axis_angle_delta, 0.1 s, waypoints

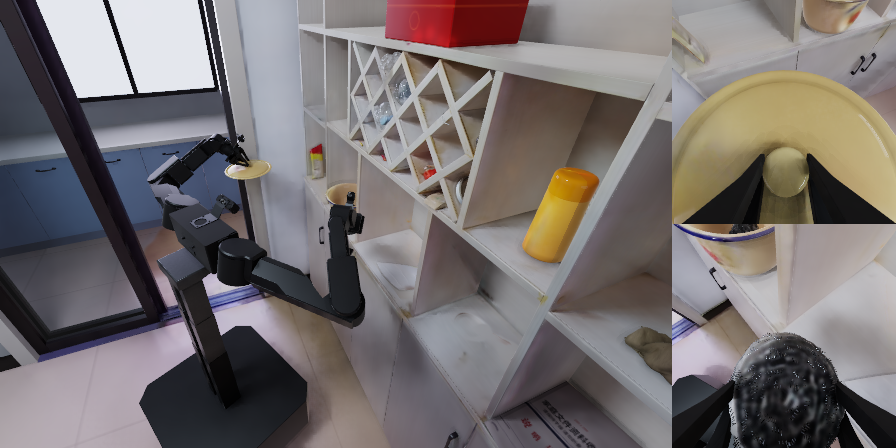R 541 -279 -269, 59 30 -75, 46 -89 2, 67. L 540 403 -218, 53 -55 -64, -72 -70 0, 32. Base. Camera -227 -948 440, 59 57 -56, 70 -72 0

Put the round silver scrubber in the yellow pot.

right position: 2.4 8.3 3.2; rotation: -0.08 -0.45 0.89 1.7; gripper: 5.0
left position: 0.0 0.0 0.0; rotation: 0.74 -0.53 0.41 0.3; gripper: 1.2
base: 0.0 0.0 0.0
